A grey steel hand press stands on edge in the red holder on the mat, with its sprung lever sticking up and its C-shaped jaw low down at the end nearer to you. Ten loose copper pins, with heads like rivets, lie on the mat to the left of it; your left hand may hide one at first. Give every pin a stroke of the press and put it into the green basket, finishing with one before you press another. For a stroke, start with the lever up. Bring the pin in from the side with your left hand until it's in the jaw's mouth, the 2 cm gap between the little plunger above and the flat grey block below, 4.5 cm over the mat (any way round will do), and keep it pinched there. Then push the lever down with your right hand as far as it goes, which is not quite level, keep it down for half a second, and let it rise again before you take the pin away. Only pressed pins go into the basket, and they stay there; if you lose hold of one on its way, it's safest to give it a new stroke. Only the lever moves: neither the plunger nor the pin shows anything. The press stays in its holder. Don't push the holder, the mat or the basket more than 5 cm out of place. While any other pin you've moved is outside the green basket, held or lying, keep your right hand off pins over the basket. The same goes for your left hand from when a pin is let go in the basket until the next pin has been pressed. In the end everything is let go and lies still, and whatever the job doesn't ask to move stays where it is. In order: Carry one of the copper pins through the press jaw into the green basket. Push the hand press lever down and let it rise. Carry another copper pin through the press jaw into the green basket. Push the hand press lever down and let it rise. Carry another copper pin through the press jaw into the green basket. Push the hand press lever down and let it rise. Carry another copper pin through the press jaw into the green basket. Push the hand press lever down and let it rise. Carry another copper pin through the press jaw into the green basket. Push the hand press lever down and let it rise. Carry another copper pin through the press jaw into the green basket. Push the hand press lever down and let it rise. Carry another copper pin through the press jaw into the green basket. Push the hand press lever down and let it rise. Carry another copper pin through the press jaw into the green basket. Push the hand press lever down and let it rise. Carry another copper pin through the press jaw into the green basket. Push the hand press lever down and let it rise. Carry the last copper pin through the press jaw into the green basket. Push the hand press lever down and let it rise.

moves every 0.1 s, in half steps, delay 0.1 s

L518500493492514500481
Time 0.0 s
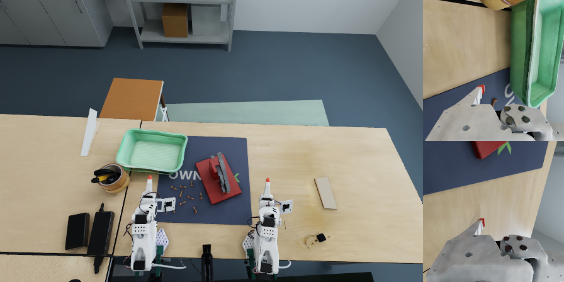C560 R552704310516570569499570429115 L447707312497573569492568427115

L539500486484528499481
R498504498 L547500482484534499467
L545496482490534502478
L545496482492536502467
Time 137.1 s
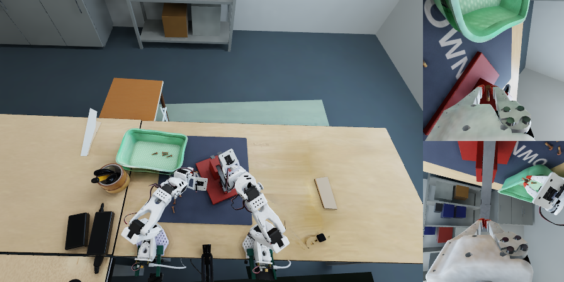C560 R510671323458552574587498550000 L483695334539561569490577437009

L456502532490478506492
L446504539486474507492
L452504534488478505492
L454508532488480505492
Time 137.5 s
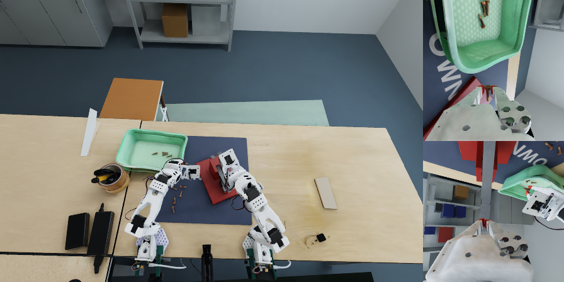C560 R510671323458552575587498550000 L473694341525567570498573432009

L444510537486476505492
L448510538488478503492
L452522536488480503492
L450536538486480503492
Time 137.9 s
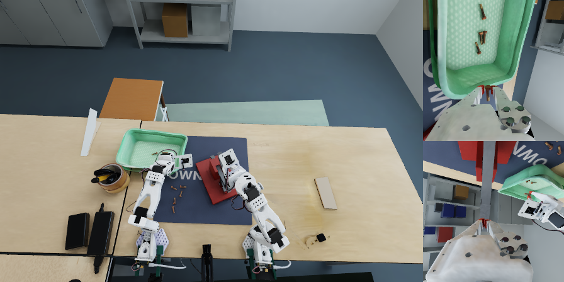C560 R510671323458552575587498550000 L463695348513571569508568427009

L448540540484480503492
L460550534482486503492
L471564529482490503492
L481556517484494501492
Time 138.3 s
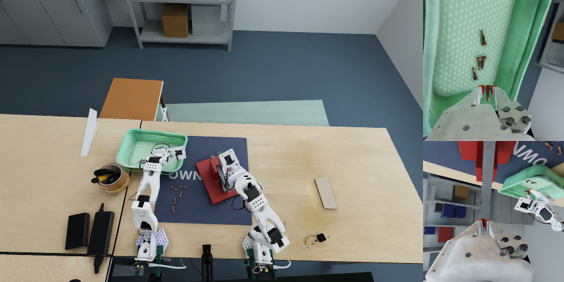C560 R510671323458552575587498550000 L454703355504578562515561422009

L489542512484496501492
L494538510480498501492
L494530502484498501492
L496512500
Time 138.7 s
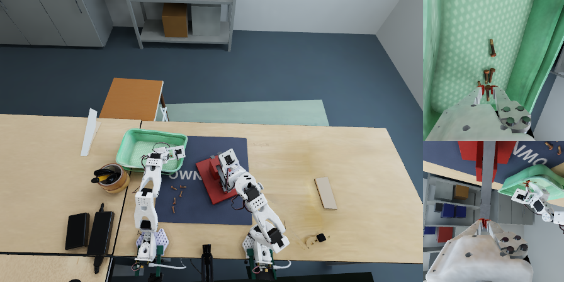C560 R510671323458552575587498550000 L453711358502584554516553417009

L498506500498500500514
L498506498498500500512
L498506498498500500510
L498506498
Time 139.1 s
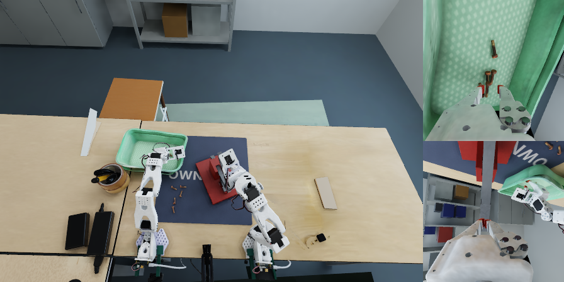C560 R510670323458552575587498550000 L453712358502585553516552416019

L498504500
hold
L498504498
L498480494
L498460490500500500500
L500456494
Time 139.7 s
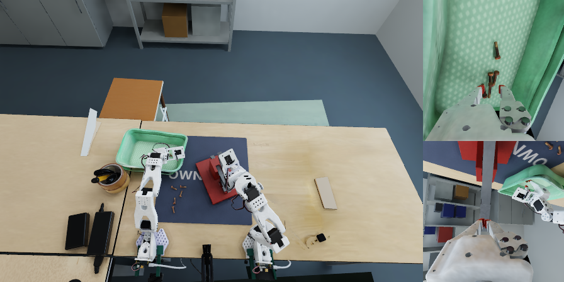C560 R510670323458552575587498550000 L452711357501587550516549414020

L500456496506500498500
L500466494
L500468494
L500472494
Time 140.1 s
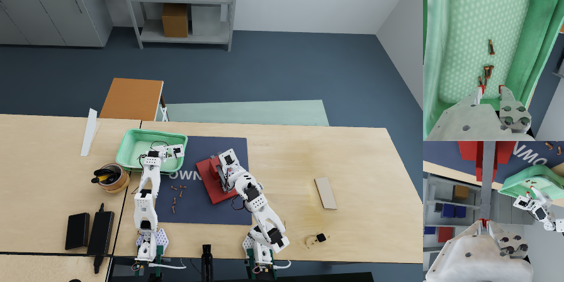C560 R510670323458552575587498550000 L452705355501586551516550415020

L500474496
L500476498
L500476496
L500476496
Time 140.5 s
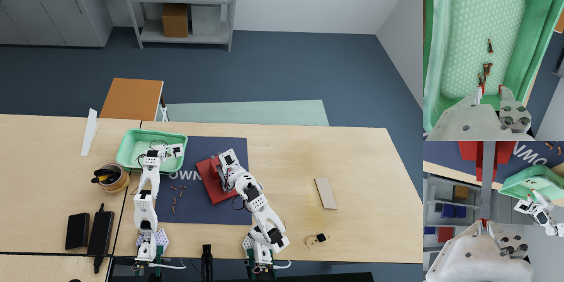C560 R510670323458552575587498550000 L452702354501586551516550415020

L500480498
L500486500
L500490500
L500492500
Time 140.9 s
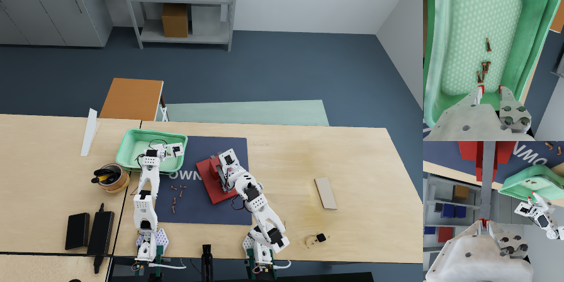C560 R510670323458552575587498550000 L452700354501586551516550415020

L500492500
L500492500
L500494500
hold
hold
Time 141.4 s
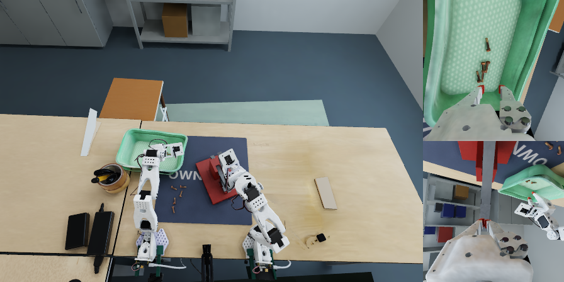C560 R510670323458552575587498550000 L452699354501586552516551415020

hold
hold
L509494476496514506500
L520488455489528514500
L523494437485532515500
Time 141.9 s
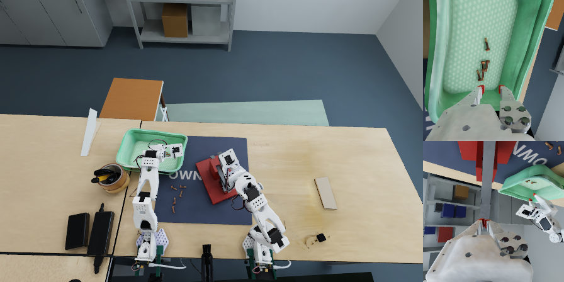C560 R510670323458552575587498550000 L452697351502586552511551415020

L523500431485532513500
L516502451490522508500
L516508451492522508500
L521512435489532512500
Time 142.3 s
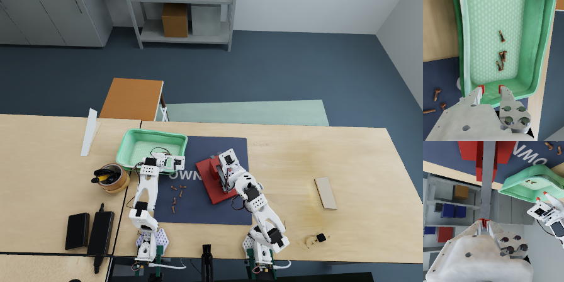C560 R510670323458552575587498550000 L456695340504589545491545411020

L516506457494522508500
L514512459492522508500
L517518443490532510500
L517520439487536511500
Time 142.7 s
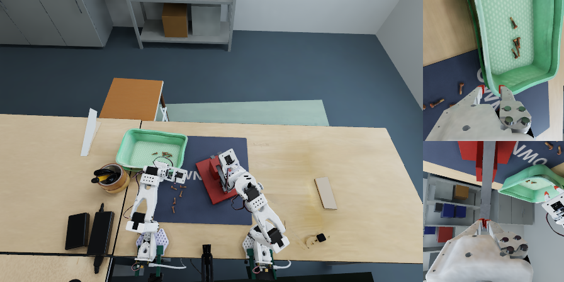C560 R510670323458552575587498550000 L459697330506591540472540413020

L515520447487536511500
L514520457487536511500
L514520461489536512500
L512520465489536512500
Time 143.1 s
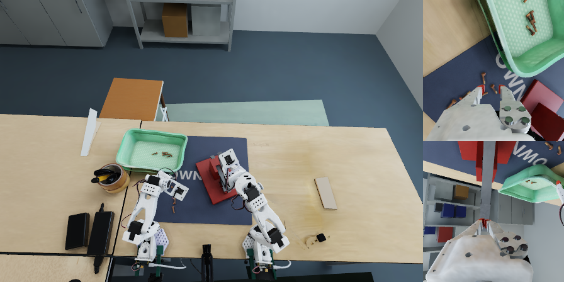C560 R510670323458552575587498550000 L462700320508594532448531421020

L510520466487536511500
L507522470487534511500
L507522472487536511500
L507524474487536511500
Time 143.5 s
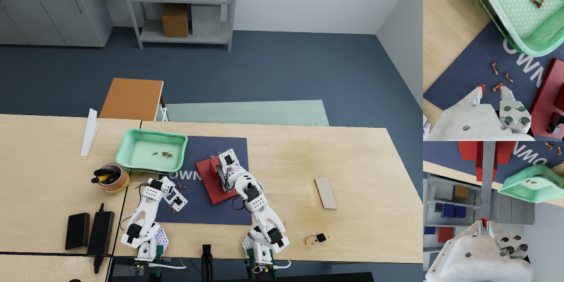C560 R510670323458552575587498550000 L464703315507597523428521434020

L507524474489536512500
L507524476490536510500
L507524480490536510500
L507524484490536510500
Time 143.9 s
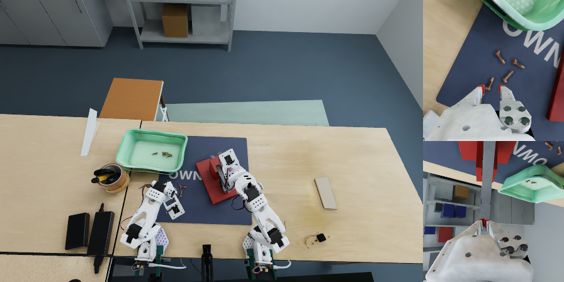C560 R510670323458552575587498550000 L466707310505599515412512454020

L507524484488536509500
L505524482485536511500
L505524482486536509500
L503526484486536509500
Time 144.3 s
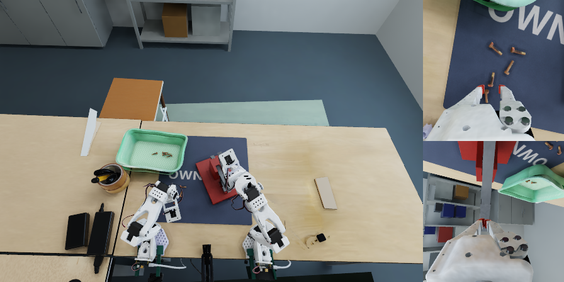C560 R510670323458552575587498550000 L467710307503600508403505477020

L503528484486536509500
L501526488488524507500
L500524492492510504500
L498522494494506504500
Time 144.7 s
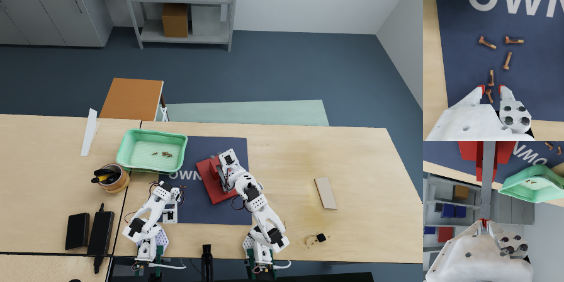C560 R510670323458552575587498550000 L468714306500600502400500496020

L498516494496504502500
L500514496
L498518496
L498520494
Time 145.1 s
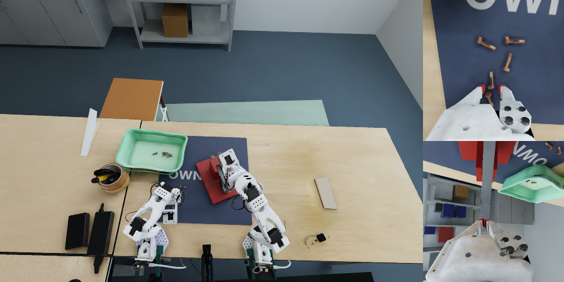C560 R510670323458552575587498550000 L468717306500600502400500497020

L498516494494502504500
L498510494496502504500
L500508496
L500506496
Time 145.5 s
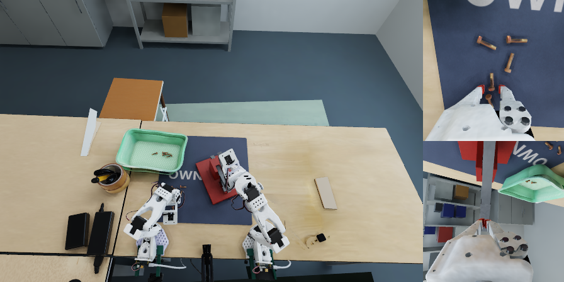C560 R510670323458552575587498550000 L467718305499600501400499497020

L498506496
L500506496
L500506496
L500504496
L498504496
L498504496
L498504496
L498504498
L498502496
L498502498
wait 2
L498502498498500502480
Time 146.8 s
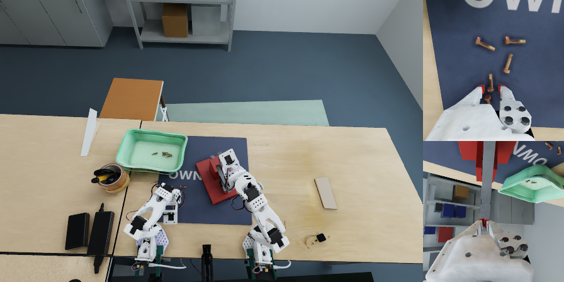C560 R510670323458552575587498550000 L468719306500600501400500498020

L498502498498500502480
L496500498498498502489
L498500500500498500493
L498500500500498500493
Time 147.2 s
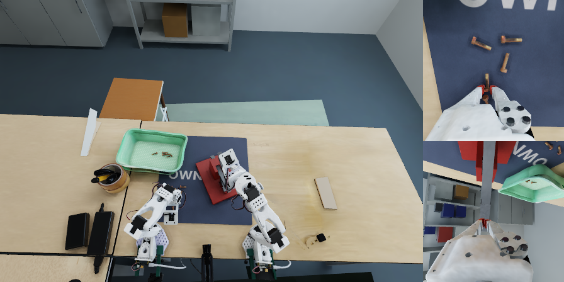C560 R510670323458552575587498550000 L469719305500600501400500500008

L496500498498498502493
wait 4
L502482500504494498493
L506466500510490494493
L542448508523498483493
L573436517533506474493
L585444522533508470493
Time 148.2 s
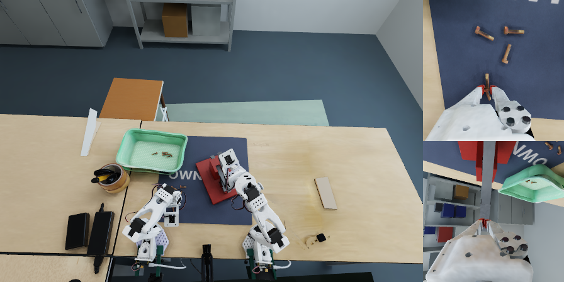C560 R510670323458552575587498550000 L470715303500600501400500496008

L585458520530506467493
L573466517525506471493
L565472513521500469493
L567472513522492463493
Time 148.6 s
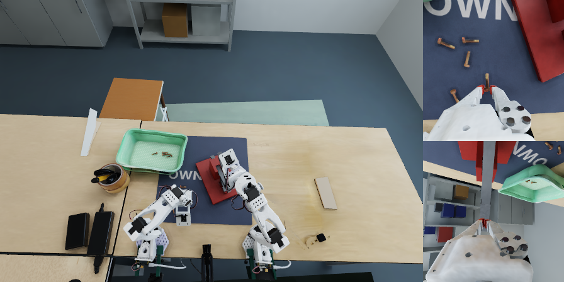C560 R510670323458552575587498550000 L484710306514598514401515500008

L564472511520488459493
L558472511518486457493
L552472508514484457493
L550470508512484457493
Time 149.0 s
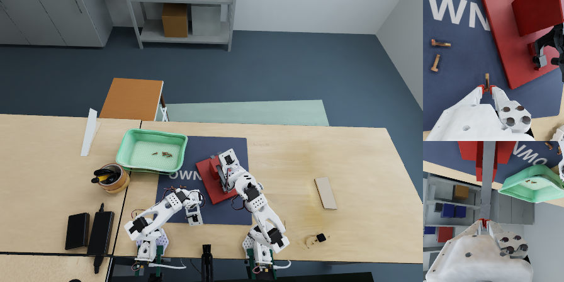C560 R510670323458552575587498550000 L494708308533591526407536492008

L546468508512484455493
L544468506510484454493
L540470506508484454493
L538470506506484454493
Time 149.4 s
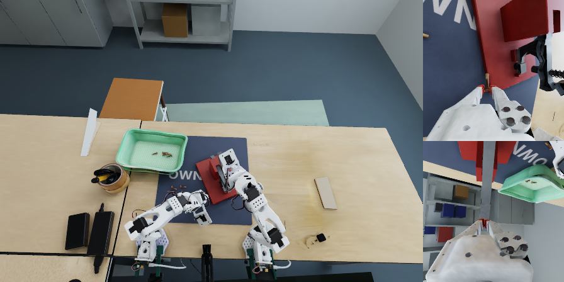C560 R510670323458552575587498550000 L500708309549580534420557481008

L534472506506486454493
L532472508504486454493
L532474508502486456493
L532476508502488456493
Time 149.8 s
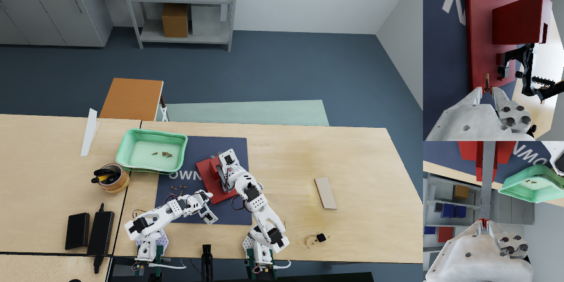C560 R510670323458552575587498550000 L505706311562567541438574473008

L530480507500488456493
L528480507498488454493
L530478507498490454493
L530478507498492456493
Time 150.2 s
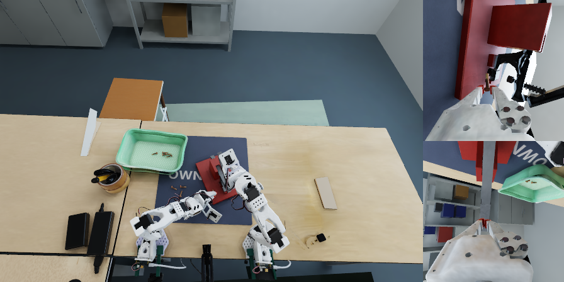C560 R510670323458552575587498550000 L509707313573549548466587464008

L532476508506498458493
L532474506512502465493
L526474503511502477493
L526470505509502478493
